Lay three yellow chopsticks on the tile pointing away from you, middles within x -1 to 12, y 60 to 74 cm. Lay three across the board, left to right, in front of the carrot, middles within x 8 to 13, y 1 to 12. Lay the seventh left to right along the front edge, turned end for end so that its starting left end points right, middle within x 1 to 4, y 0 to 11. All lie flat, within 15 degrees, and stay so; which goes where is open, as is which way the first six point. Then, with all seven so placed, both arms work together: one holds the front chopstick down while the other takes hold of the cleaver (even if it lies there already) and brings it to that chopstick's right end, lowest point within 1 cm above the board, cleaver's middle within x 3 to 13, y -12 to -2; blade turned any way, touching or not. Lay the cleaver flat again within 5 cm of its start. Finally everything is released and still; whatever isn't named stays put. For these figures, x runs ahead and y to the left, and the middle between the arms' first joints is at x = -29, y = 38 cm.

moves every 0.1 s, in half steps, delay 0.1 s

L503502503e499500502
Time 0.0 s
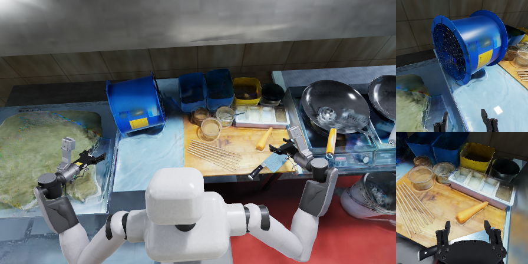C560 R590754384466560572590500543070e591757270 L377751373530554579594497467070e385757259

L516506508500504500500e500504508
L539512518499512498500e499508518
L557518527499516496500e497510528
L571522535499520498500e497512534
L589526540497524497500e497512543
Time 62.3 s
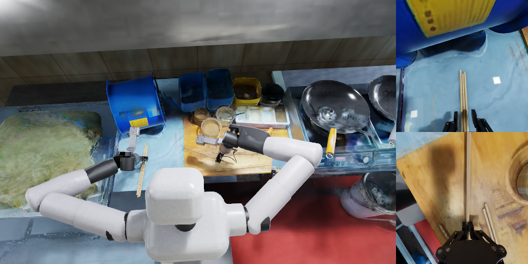C560 R520794380484599505537501593005e592693338 L420791382502590544600499497029e363702305

R518500501
R518498503500496500500
R524500502
R520500503
R522500504500498500500
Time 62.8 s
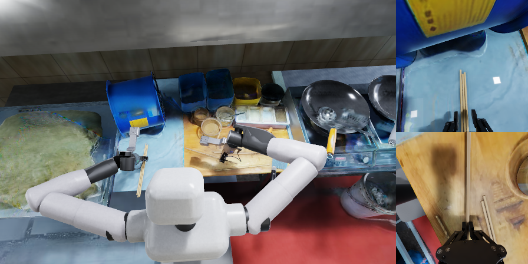C560 R525794380484599504533502594005e594692335 L420791382502590544600499497029e363702305

R526498505502494501500
R521500506e516514486
R520500503e516518486
R523502500498498499500
R516502500
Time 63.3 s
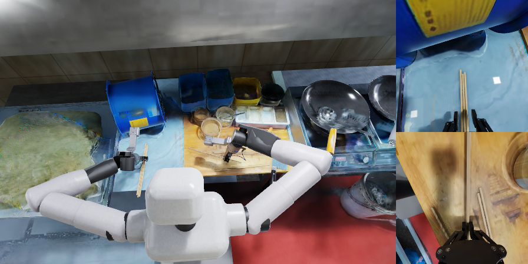C560 R531794381484599504530501595005e597694331 L420791382502590544600499497029e363702305

R519498505500498500500
R526498505500496500500e518514480
R521500506e517518484
R516502500499498502500
R525502500
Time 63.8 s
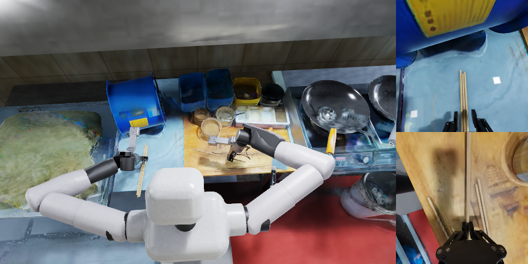C560 R535794382484599503527501596005e600695328 L420791382502590544600499497029e363702305

R520500503
R521500506502498501500
R526500505500494500500e515516481
R522500504e512520485
R518502503
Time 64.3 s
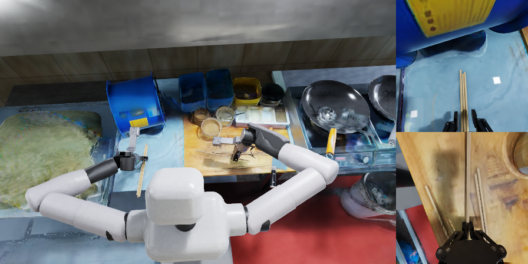C560 R540794382484599503523501597005e602697325 L420791382502590544600499497029e363702305

R525502500500496500500
R520500501
R520500503
R526500505500496500500
R520500503
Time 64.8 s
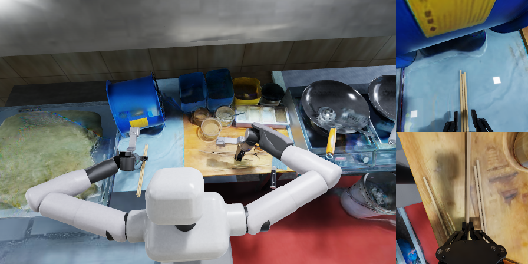C560 R545794382483599502521501598005e604698322 L420791382502590544600499497029e363702305

R519500505e510516486
R526500503502496501500e511518482
R518502501
R520502501
R526500505500496500500
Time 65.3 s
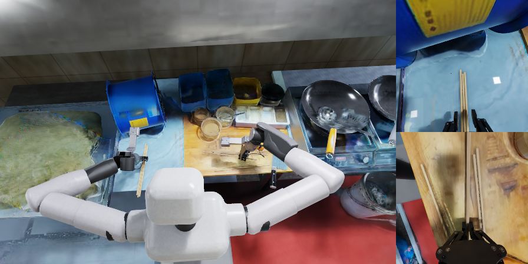C560 R550794383483599502518501598005e606700319 L420791382502590544600499497029e363702305

R522500504
R520500503
R524500502500496500500
R520500503
R522500504
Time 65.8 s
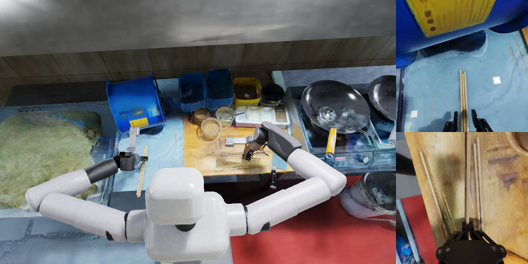C560 R555794383483599501514501599005e607701317 L420791382502590544600499497029e363702305

R526502503500496500500e507514489
R520502503e504512491
R518506503
R524508502500496500500
R522506502
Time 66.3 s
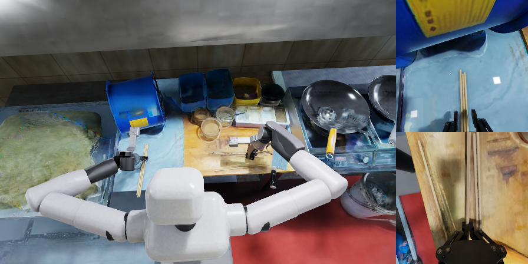C560 R560794384483599501511501599005e608702315 L420791382502590544600499497029e363702305

R521506499
R525508500500496500500
R520506501
R510508501
R504510501
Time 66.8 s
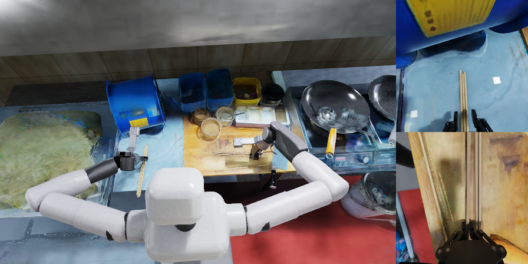C560 R565796384483599501509501600005e608703314 L420791382502590544600499497029e363702305

R502514501
R500514500
R501510498
R501506498
R501500498500500500514
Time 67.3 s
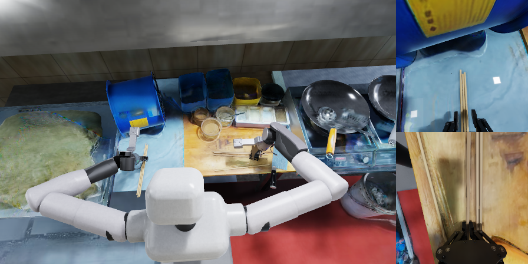C560 R565798384483599501509501600005e608703314 L420791382502590544600499497029e363702305

R501498498498500499510
R501488498500500500507
R499478502
R502472501502504501505
R502472499501506502505
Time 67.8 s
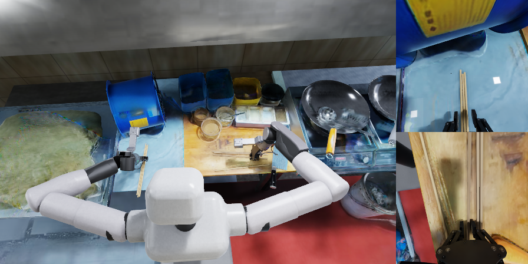C560 R565795383483599500509501600015e609703313 L420791382502590544600499497029e363702305

R505474497501510504512
R509474496501512504510
R510474494500514506515
R508474494502514507511
R508474494502514507516
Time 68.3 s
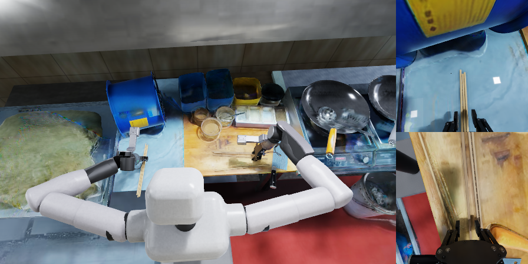C560 R567789382480598502519502598033e611704307 L420791382502590544600499497029e363702305

R508474494503514505511
R504484499501508502506
R502494501
hold
hold
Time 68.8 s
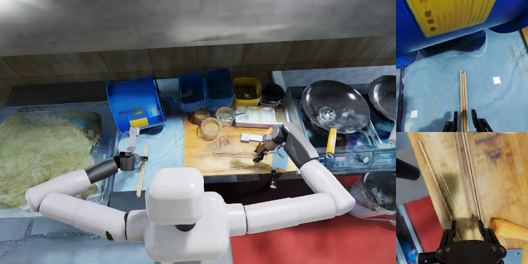C560 R569786381477597505526501597045e612706302 L420791382502590544600499497029e363702306

hold
R504500501502506501500 L511500499500504500500
R507500498501512502500 L523498498500510500500
R505500495501514502500 L533498498500514500500
R505498495501514502500 L533496500500516500500
R503498495499512502500 L531496500500514500500
R505500497500512500500 L531496500502512501500
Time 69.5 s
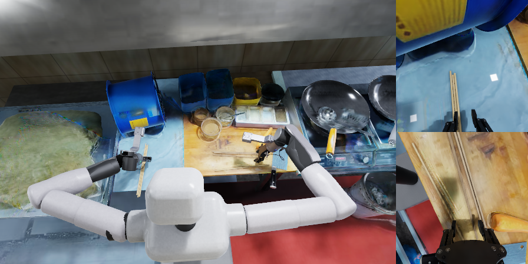C560 R571786380477597508536501593045e612707299 L425791382506590544599499488029e364702308

R502500499502510501500 L533496500502512501500
R503498497501508502500 L533498498500510500500
R503498497501508502500 L532498498500510500500
R503500497500510500500 L532498498500510500500
R503500497500510500500 L532498498500510500500
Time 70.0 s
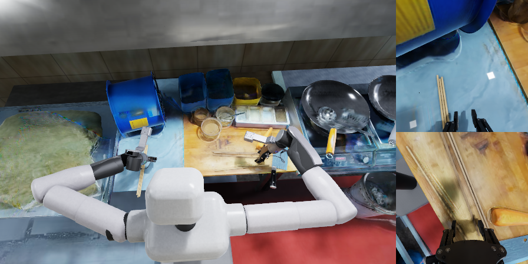C560 R572786379477597510544501590045e613709296 L433790382509589544598500479029e366701312

R503498497501508502500 L533498498500510500500
R502498499501506502500 L528498497500508500500
R502500499502506501500 L526498496499508498500
R502500499500508500500 L530498497499508498500
R503500497499508502500 L532498498500508500500
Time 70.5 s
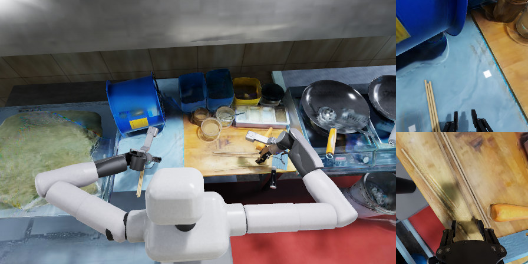C560 R573786378477597512551501586045e613710293 L440789381514589543596499471029e368700317

R502498499502508501500 L532500498500508500500
R503498497502510501500 L532500498500510500500
R501498496501508502500 L532498498500510500500
R503500497499508502500 L532498498500508500500
R503500497500508500500 L530498497500508500500
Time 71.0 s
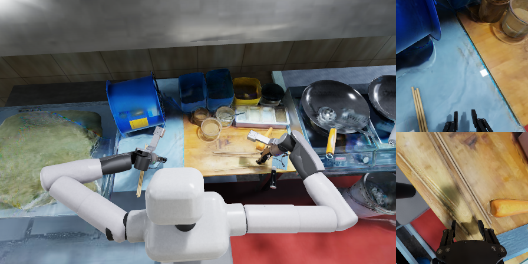C560 R574786378477596514556501583045e613712291 L447789381516589542594499465029e371699321

R502500499502508501500 L527500499500508500500
R502500499502508501500 L529500499500508500500
R503500497500508500500 L532500498500510500500
R503498497500508500500 L532498496500510500500e512508518
R503498497502508501500 L530498497500510500500e512510518
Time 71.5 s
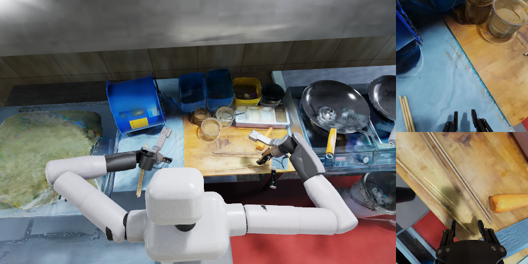C560 R576786377478596516562501578045e613713289 L455789380519589541591499458029e374698326

R503498497501510502500 L532500498500508500500
R503500497501510502500 L532500498500508500500
R502500499502508501500 L530500497500508500500
R503500497500506500500 L528500497500508500500
R503500497500508500500 L530500495500510500500
